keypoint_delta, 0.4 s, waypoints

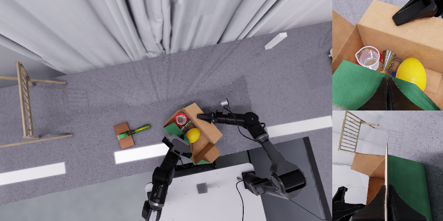R 164 753 32, -96 25 10, 27 93 25, 3. L 75 742 -68, 38 70 60, 85 -1 -52, 0. Camera 867, 0 100 8, 100 0 0

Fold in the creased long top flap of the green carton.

R498505497501504495499496492 L505510501498502501498501501
